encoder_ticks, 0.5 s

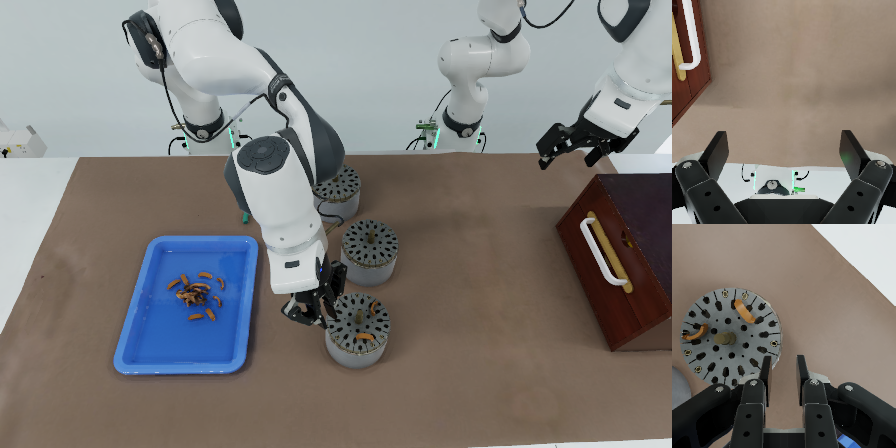R joints 18 37 7 -69 3 126 -21, 739 -60 183, 24 23 -94, 69 -72 0, 23. L joints -2 -1 -3 -94 -1 86 -4, 518 393 330, -14 0 -99, 4 -100 0, 88. Camera 1037 -77 865, -59 5 -80, 5 100 3
2255,2470,2126,1258,2083,3479,1806,23,2020,2037,2010,978,2039,3024,1999,88

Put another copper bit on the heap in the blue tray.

2330,2634,2110,1493,2059,3417,1872,41,2020,2037,2010,978,2039,3024,1999,88
